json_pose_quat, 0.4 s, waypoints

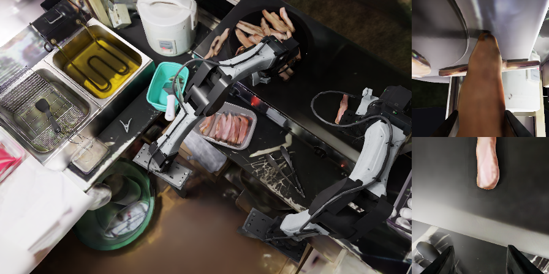R 395 -249 236, 35 6 -93, 17 -99 0, 41. L 477 183 205, 33 72 -61, -92 38 -6, 34. Camera -101 -14 1007, 28 17 -94, 51 -86 0
{"right": {"position": [0.395, -0.249, 0.236], "rotation": [0.018, -0.980, -0.084, -0.182], "gripper": 0.041}, "left": {"position": [0.477, 0.183, 0.205], "rotation": [0.380, -0.510, 0.738, 0.225], "gripper": 0.034}}

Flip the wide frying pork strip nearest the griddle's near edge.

{"right": {"position": [0.396, -0.249, 0.237], "rotation": [0.017, -0.980, -0.082, -0.181], "gripper": 0.042}, "left": {"position": [0.467, 0.159, 0.173], "rotation": [0.315, -0.528, 0.766, 0.189], "gripper": 0.029}}
